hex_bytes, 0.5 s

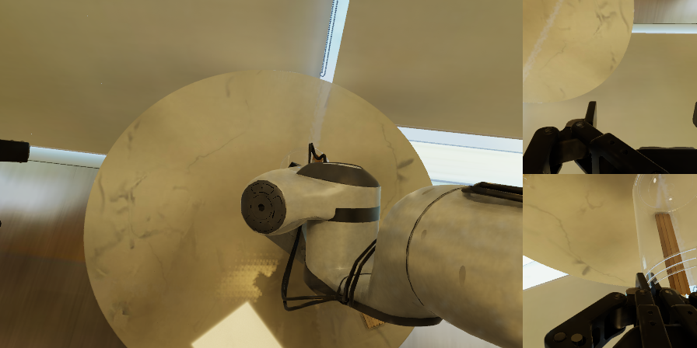R 127 815 392, 37 80 48, -79 -1 62, 5. L -376 569 329, 6 89 46, -99 0 12, 88. Camera 969, 0 89 45, 100 0 0

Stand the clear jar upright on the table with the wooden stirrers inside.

77F7FE7B280E7CB822A7D800800800800800800000
